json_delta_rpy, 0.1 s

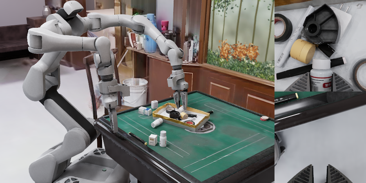R 446 -390 150, 14 -4 -99, 62 -78 11, 22. L 642 185 57, 20 -16 -97, -92 30 -25, 34. Camera 1032 -1661 847, -33 88 -34, 94 35 0

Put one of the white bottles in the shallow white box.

{"right": {"grip": 0.20}, "left": {"position": {"x": 0.0, "y": 0.9, "z": 2.1}, "grip": 0.00}}
